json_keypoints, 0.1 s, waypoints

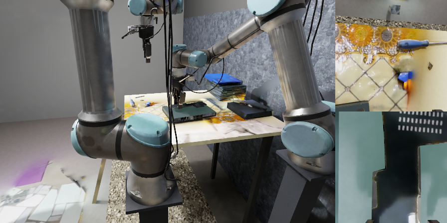R 495 88 64, 0 0 -100, -99 -14 0, 58. L 593 240 308, 20 0 -98, 98 3 20, 72. Camera -443 336 462, 89 -18 -41, -20 -98 0
{"right": {"points": [494.7, 87.7, 184.5, 533.2, 93.5, 64.5, 456.0, 82.9, 64.5]}, "left": {"points": [569.1, 240.2, 425.7, 638.3, 241.8, 317.4, 548.1, 238.6, 298.9]}}

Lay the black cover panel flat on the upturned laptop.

{"right": {"points": [495.3, 85.8, 182.2, 514.4, 88.7, 62.2, 476.4, 83.7, 62.1]}, "left": {"points": [569.7, 240.5, 425.7, 638.6, 241.3, 317.0, 547.7, 239.3, 298.9]}}
